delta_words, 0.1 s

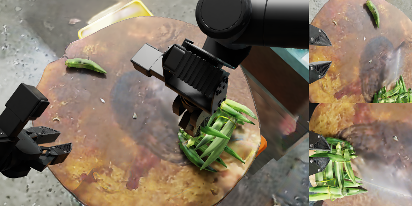R 95 707 258, 12 99 -2, 62 -6 78, 14. L -191 685 211, 33 87 37, 74 1 -68, 32. Camera 957, 0 92 40, 100 0 0

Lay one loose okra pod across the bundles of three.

R right 2 down 3 away 2 tipaway 0 close 6 L right 0 open 1
